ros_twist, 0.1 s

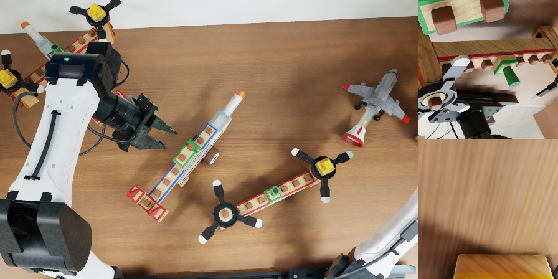R 344 -564 15, 0 0 -100, -98 -19 0, 31. L 294 107 239, -17 -63 -76, 68 -63 37, 28. Camera 30 27 893, 36 -1 -93, -5 -100 -1

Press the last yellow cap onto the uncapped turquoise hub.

right_twist: {linear: {x: 0.032, y: -0.035, z: 0.231}, angular: {x: -0.14, y: -0.14, z: 0.00}}
right_gripper: {position: 0.000}
left_twist: {linear: {x: 0.000, y: 0.000, z: 0.000}, angular: {x: 0.00, y: 0.00, z: 0.00}}
left_gripper: {position: 0.030}
